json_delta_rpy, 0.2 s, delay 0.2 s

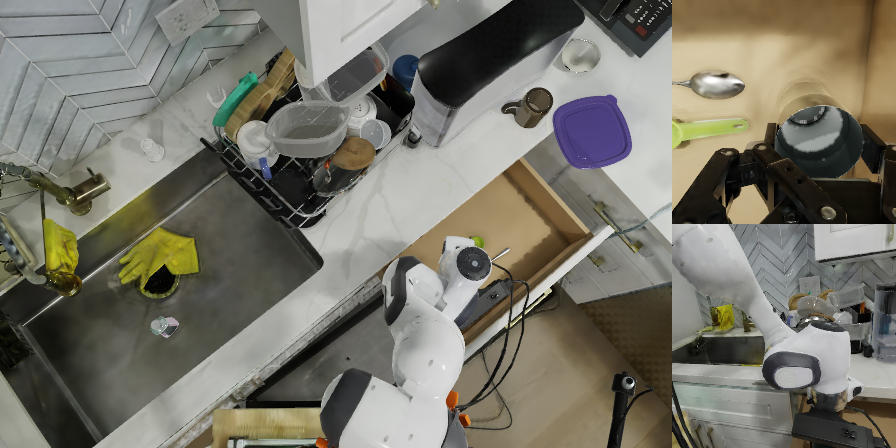R 428 -254 119, -1 3 -100, -58 81 3, 69. Camera 256 -7 1642, 21 0 -98, 0 -100 0

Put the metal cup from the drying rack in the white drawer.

{"arm": {"rotation": {"roll": -0.1, "pitch": 0.1, "yaw": 0.0}, "grip": 0.32}}
